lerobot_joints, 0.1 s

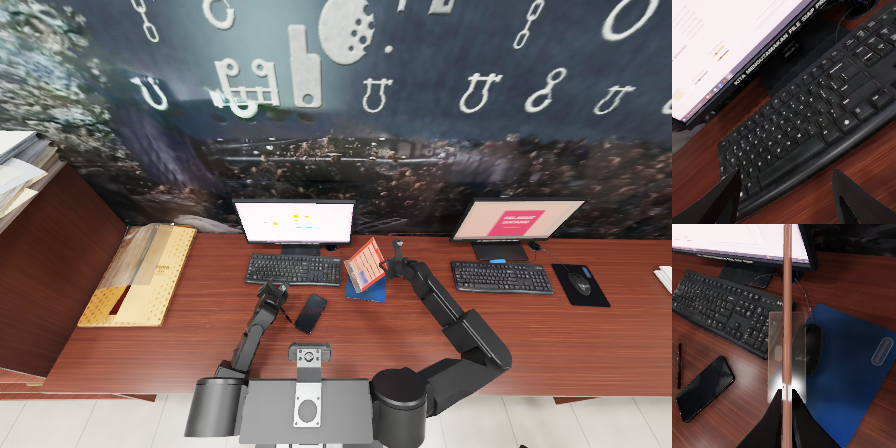R joints -44 58 43 -104 -89 -12 52, 484 -247 235, 52 54 -66, 41 -84 -37, 4. L joints 5 -17 -15 111 -13 -14 -46, 457 174 123, 90 -9 -42, -34 -75 -57, 58. Camera -57 -45 1173, 62 -2 -78, -1 -100 2
{"right_j1.pos": -43.5, "right_j2.pos": 57.5, "right_j3.pos": 43.0, "right_j4.pos": -104.2, "right_j5.pos": -88.6, "right_j6.pos": -11.8, "right_j7.pos": 51.7, "right_grip.pos": 4, "left_j1.pos": 4.6, "left_j2.pos": -17.2, "left_j3.pos": -14.8, "left_j4.pos": 111.2, "left_j5.pos": -13.4, "left_j6.pos": -13.9, "left_j7.pos": -46.0, "left_grip.pos": 58}

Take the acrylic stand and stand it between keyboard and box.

{"right_j1.pos": -43.0, "right_j2.pos": 53.2, "right_j3.pos": 42.5, "right_j4.pos": -110.5, "right_j5.pos": -89.5, "right_j6.pos": -23.0, "right_j7.pos": 48.3, "right_grip.pos": 0, "left_j1.pos": 2.2, "left_j2.pos": -14.1, "left_j3.pos": -18.7, "left_j4.pos": 113.3, "left_j5.pos": -21.3, "left_j6.pos": -10.4, "left_j7.pos": -43.5, "left_grip.pos": 60}
